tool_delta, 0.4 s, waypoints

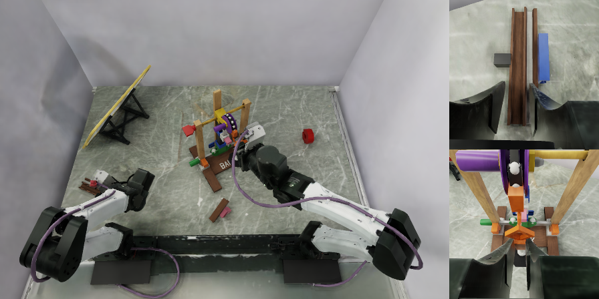R 53 744 449, -49 25 83, 86 -1 51, 14. L -398 928 355, -81 45 36, 40 -2 92, 35. Camera 963, 1 86 51, 100 -1 0

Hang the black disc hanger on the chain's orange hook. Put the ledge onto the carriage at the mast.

R501500504500500500486 L497498501500500500501
